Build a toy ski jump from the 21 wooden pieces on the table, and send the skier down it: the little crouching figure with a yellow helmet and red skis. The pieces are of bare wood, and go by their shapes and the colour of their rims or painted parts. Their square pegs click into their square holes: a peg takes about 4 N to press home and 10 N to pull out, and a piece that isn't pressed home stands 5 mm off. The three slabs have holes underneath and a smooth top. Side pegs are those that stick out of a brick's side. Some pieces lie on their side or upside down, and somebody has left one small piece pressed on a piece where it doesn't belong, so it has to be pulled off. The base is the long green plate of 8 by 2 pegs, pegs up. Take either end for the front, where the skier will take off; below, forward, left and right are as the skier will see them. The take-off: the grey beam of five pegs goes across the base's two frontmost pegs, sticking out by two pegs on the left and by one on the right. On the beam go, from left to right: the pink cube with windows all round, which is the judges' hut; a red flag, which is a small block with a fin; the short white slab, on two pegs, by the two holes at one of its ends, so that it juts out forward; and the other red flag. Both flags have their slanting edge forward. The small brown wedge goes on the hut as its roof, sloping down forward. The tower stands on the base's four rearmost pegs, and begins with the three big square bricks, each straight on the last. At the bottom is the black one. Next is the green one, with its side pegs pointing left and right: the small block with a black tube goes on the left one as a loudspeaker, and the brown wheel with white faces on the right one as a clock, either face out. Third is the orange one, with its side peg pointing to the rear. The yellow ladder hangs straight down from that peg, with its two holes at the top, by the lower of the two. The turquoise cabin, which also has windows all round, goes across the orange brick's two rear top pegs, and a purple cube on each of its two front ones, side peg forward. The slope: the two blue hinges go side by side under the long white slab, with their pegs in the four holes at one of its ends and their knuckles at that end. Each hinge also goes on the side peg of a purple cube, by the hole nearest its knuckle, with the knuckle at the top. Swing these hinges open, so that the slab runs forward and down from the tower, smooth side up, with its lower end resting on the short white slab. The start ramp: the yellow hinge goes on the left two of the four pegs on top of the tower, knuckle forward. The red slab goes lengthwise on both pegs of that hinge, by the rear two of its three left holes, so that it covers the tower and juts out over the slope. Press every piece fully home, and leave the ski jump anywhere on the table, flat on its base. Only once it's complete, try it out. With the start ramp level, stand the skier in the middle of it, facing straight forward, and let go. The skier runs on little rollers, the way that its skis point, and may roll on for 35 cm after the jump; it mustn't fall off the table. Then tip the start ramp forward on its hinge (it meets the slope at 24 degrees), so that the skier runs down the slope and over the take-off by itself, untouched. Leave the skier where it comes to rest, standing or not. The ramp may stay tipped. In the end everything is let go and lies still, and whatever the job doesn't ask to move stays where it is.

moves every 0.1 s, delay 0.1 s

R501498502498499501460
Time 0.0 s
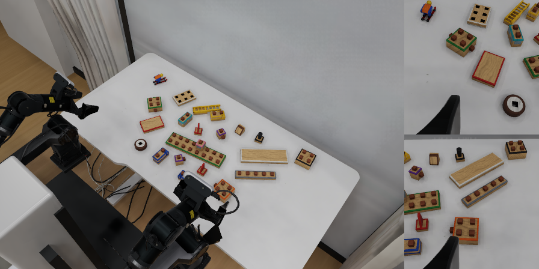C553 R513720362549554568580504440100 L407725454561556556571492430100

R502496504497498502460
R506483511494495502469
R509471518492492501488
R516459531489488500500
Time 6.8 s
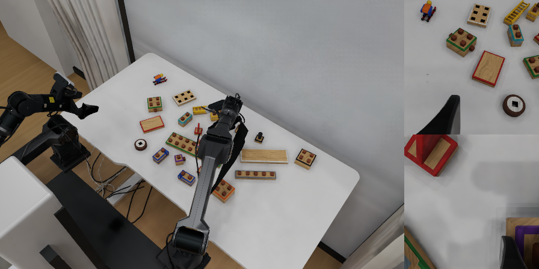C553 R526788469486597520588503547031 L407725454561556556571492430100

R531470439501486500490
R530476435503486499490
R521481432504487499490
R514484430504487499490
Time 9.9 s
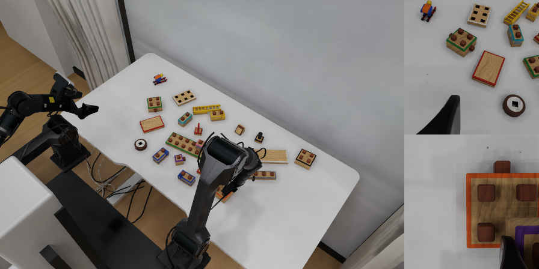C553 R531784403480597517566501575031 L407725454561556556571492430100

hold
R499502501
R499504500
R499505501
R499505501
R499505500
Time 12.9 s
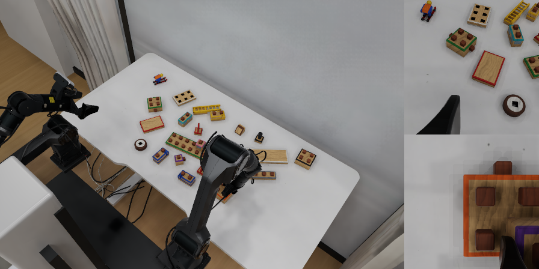C553 R532787403480596517566501575032 L407725454561556556571492430100

R499501500499500500519
hold
hold
hold
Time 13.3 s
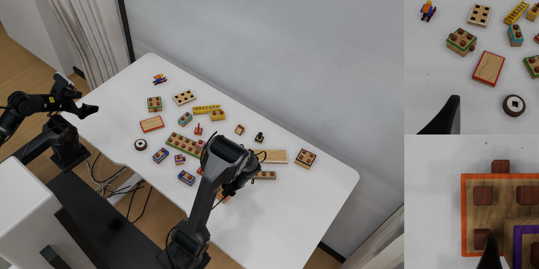C553 R532788404481597517567500574053 L407725454561556556571492430100

hold
R501493498
R502486497
R502472502499501501500
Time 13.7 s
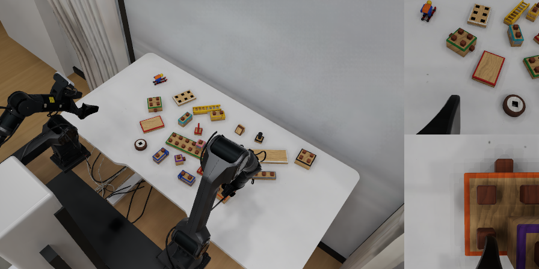C553 R531788403480597516566502575053 L407725454561556556571492430100

R503460508499503500500
R492464524496508500500
R480474537492512500500
R466485546490515499500
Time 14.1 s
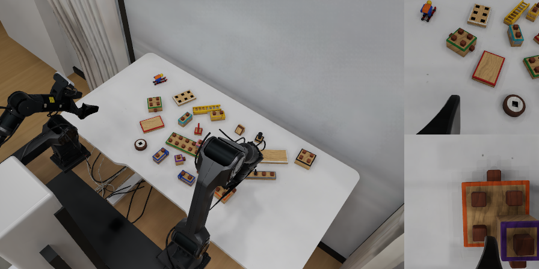C553 R530778407479597513570505572053 L407725454561556556571492430100

R459492548489518498500
R453497545489519496500
R450499544490520495500
R445500541492520493500
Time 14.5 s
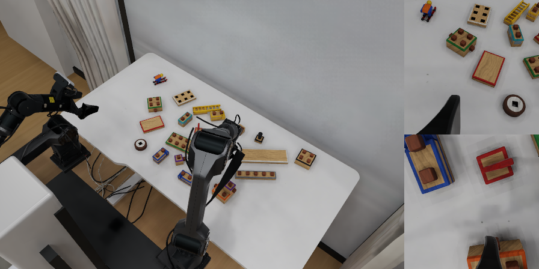C553 R516776422483599503581512557053 L407725454561556556571492430100

R443500539494521492500
R442502534497520491500
R443504530499520491500
R452510523501517493500
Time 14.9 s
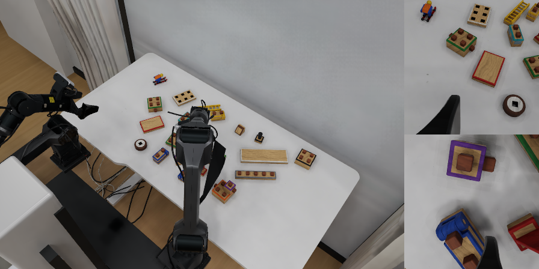C553 R496778434493600498592507538053 L407725454561556556571492430100

R461515518502514494500
R478516511502509497500
R490515509503505498500
R498507509504502499500
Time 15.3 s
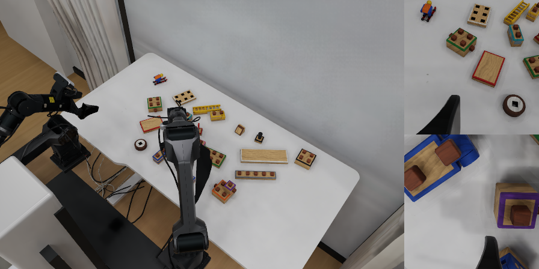C553 R483784436499600496597502526053 L407725454561556556571492430100

R500501509504501500500
R501497508504501500500
R500496508503500500500
R500496508503500500500
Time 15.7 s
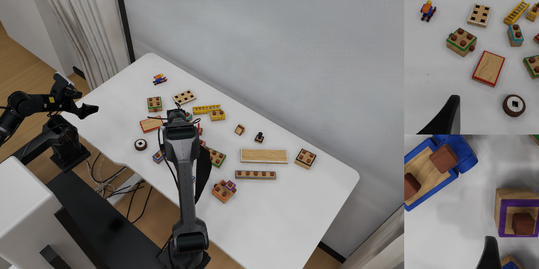C553 R483786437500600496597501525053 L407725454561556556571492430100

R500496507503500501500
R500497506
R500497505
R500497503
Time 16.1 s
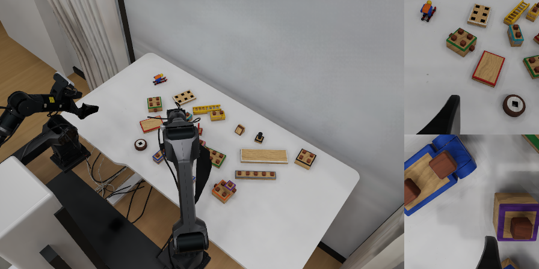C553 R483786438500600498597501525053 L407725454561556556571492430100

R500498502
R500498502
R500498501
hold
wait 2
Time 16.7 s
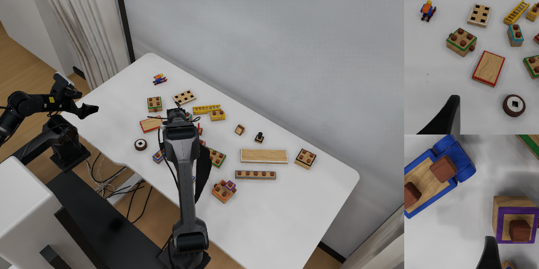C553 R483786439500600499597501525053 L407725454561556556571492430100

hold
hold
R500507500500501500512
R500513501501501500512
R500521501501501500506
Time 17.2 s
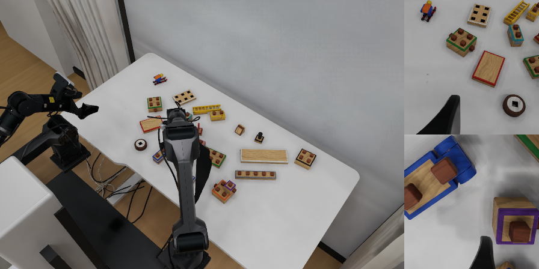C553 R483786439499600500597501525062 L407725454561556556571492430100

R500528499
R501529496
R501526495
R501520495
